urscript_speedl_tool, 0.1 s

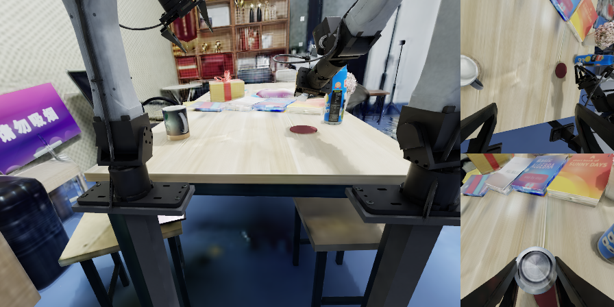R 232 113 716, -15 56 81, 97 25 1, 40. L -92 -65 668, 46 83 32, 87 -49 4, 90. Camera 231, -2 40 92, 100 6 0

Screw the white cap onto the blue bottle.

speedl(in_tool([0.059, -0.045, -0.035, 0.26, 0.37, 0.53]), a=5) # right
rq_move(255) # right
speedl(in_tool([-0.022, 0.117, 0.073, -0.38, -0.39, -0.47]), a=5) # left
rq_move(24) # left
